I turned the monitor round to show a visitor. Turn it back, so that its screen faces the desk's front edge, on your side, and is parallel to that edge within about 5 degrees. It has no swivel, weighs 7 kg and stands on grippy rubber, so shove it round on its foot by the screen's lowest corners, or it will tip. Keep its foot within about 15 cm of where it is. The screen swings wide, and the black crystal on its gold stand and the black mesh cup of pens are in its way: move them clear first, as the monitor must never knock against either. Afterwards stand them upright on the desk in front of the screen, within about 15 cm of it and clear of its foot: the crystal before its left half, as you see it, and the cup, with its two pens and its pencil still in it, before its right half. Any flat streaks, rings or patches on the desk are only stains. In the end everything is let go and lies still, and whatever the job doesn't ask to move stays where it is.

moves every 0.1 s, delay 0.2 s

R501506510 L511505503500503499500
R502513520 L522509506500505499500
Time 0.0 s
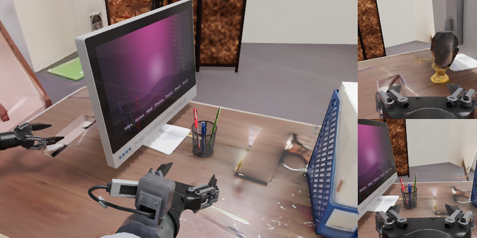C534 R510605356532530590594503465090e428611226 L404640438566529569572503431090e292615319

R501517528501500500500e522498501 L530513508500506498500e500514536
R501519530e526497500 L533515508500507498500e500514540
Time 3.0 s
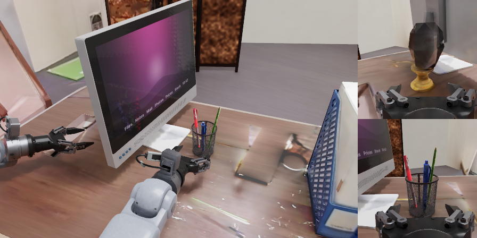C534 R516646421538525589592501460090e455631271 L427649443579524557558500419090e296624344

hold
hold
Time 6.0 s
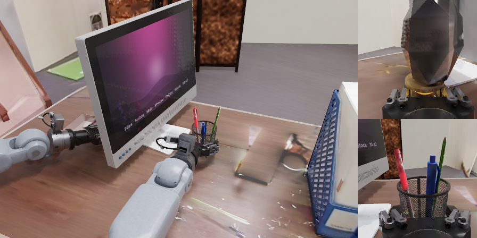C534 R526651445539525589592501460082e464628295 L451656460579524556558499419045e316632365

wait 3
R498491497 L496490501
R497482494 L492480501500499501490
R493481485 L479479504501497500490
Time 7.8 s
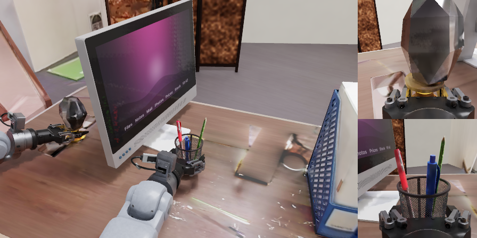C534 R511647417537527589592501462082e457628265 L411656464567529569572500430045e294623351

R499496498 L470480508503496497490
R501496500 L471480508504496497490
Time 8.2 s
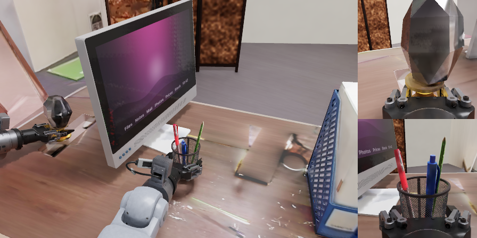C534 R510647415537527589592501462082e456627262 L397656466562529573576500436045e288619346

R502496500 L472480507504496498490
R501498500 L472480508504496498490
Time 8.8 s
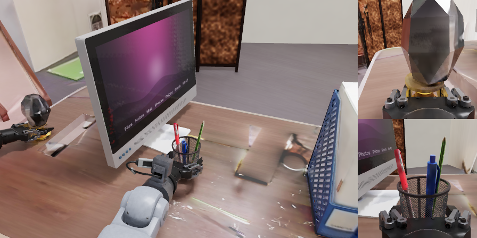C534 R511646415537526589592501461082e456627262 L378655468555529579582500443045e282613339

L494488505503499497490
L492491506503499498490
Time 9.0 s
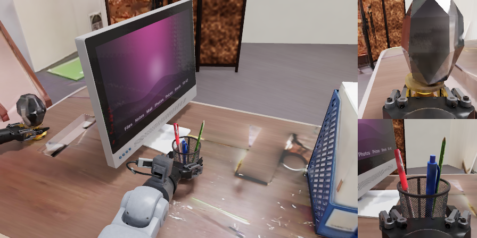C534 R511646415537526589592501461082e456627262 L376656468554529579583500444045e281612338

L494491505503499498490
L497489504503500498490
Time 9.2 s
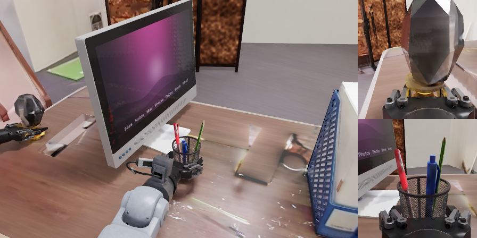C534 R511646415537526589592501461082e456627262 L373657469553528580583500444045e281612337

L500492504503500498490
L501495504503500498490e505505498
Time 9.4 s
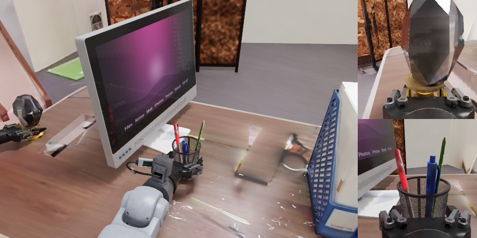C534 R511646415537526589592501461082e456627262 L372657469553528580583500445045e281612337

L502498503
L502501502
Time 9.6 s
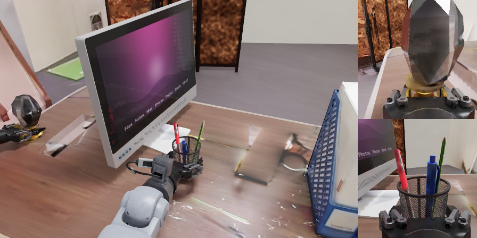C534 R511646415537526589592501461082e456627262 L372656469553526581583500445044e281612336

L502501501
L502501500
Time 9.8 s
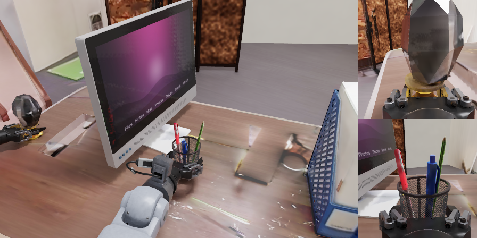C534 R511646415537526589592501461082e456627262 L372656470553525581583500445044e282613336

hold
hold
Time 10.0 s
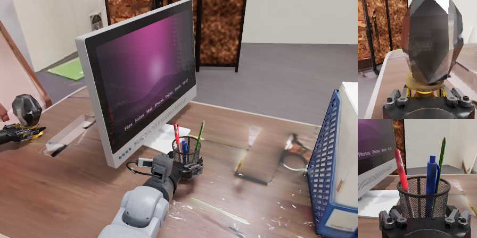C534 R511646415537526589592501461082e456627262 L372656470553524581583500445044e282613336

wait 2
L501500500500500500540
L501500500500500500540
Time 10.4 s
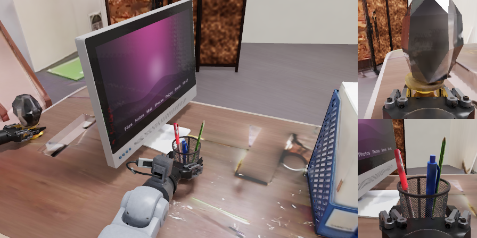C534 R511646415537526589592501461082e456627262 L372656470553524581584500445043e282613336

L501499500500500500540
L500499500500500500524
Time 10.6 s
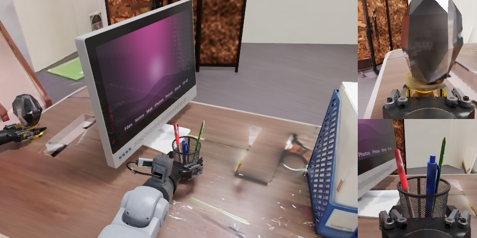C534 R511646415537526589592501461082e456627262 L372657470553524581583500445066e283613336

L500498501500500500510
hold
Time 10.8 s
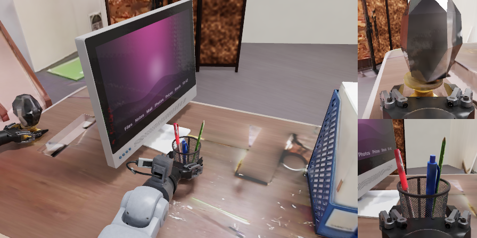C534 R511646415537526589592501461082e456627262 L372657470553525581583500445086e283613336

hold
hold
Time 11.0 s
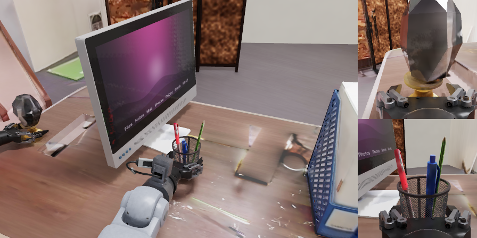C534 R511646415537526589592501461082e456627262 L372657470553525581583500445089e283613336

hold
L493496490
L486494480
L481494472
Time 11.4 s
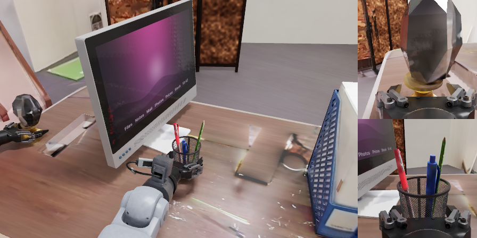C534 R511646415537526589592501461082e456627262 L372656469553524581583500445089e282612335

L480493470
L484494476
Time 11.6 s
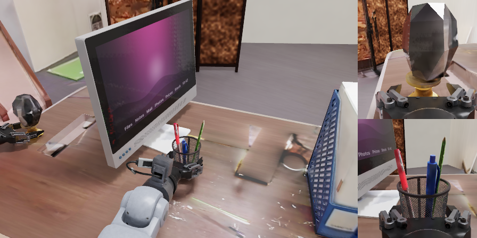C534 R511646415537526589592501461082e456627262 L368654464554524581583500445089e279608330

L493495473497501502500
L501494466494502504500
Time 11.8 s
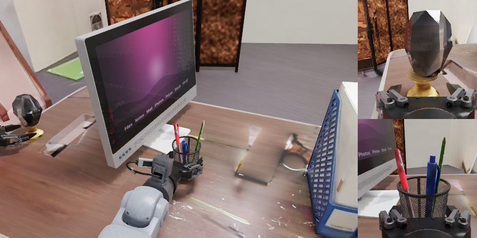C534 R511646415537526589592501461082e456627262 L364653458553525581583500445089e277604326

L503494470494502504500
L511495474493503505500
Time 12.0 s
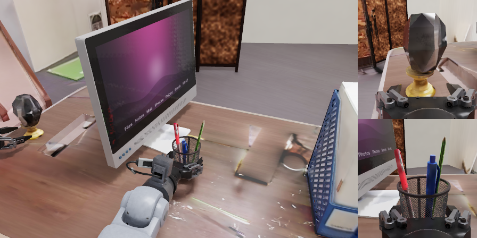C534 R511646415537526589592501461082e456627262 L364653452554530579582500443089e275600322

L518497473492504506500
L522494473493504505500
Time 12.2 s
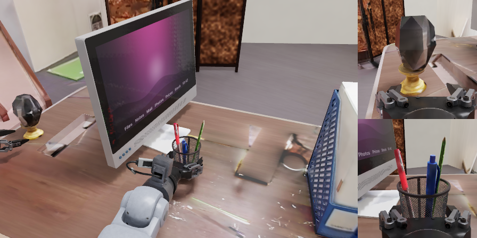C534 R511646415537526589592501461082e456627262 L366653447554536576582500442089e273596320

L526496476494503504500
L530497478496503503500
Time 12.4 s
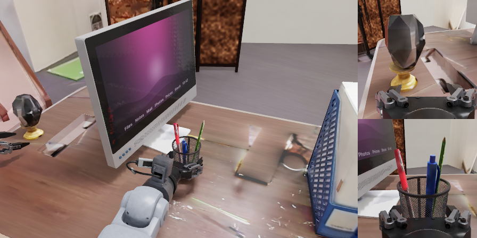C534 R511646415537526589592501461082e456627262 L370652441554542573580500440089e272594320

L533497480497504502500
L534498482498503501500
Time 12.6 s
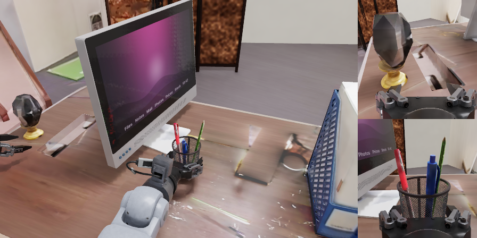C534 R511646415537526589592501461082e456627262 L376652437554546570579500439089e272595321

L535498483499502501500
L535499483498502501500
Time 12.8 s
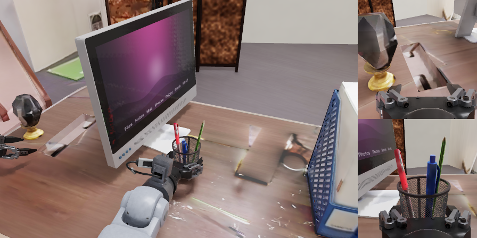C534 R511646415537526589592501461082e456627262 L382651433555548568577501437089e274598322

L535499483498502500500
L535499484499502500500
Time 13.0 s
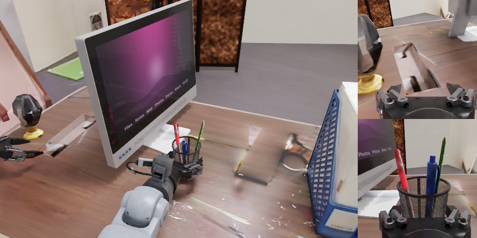C534 R511646415537526589592501461082e456627262 L389652430555550567577501436089e276601323

L535500483498503501500
L535499483498503501500
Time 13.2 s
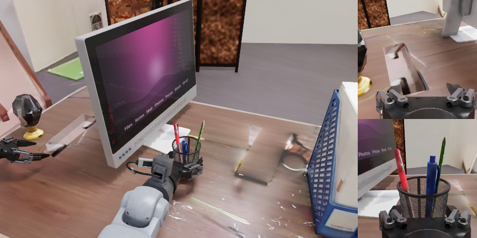C534 R511646415537526589592501461082e456627262 L395652427556551565576501435089e279605324

L535498484
L535499483499502500500
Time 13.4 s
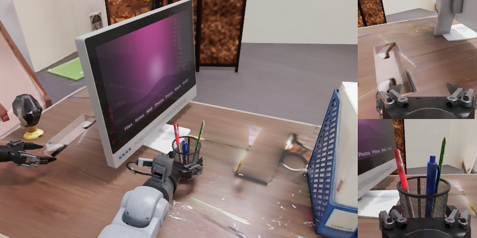C534 R511646415537526589592501461082e456627262 L402652423556553564574501433089e283610325

L535501483498502501500e517520517
L534501484498502501500e518520521
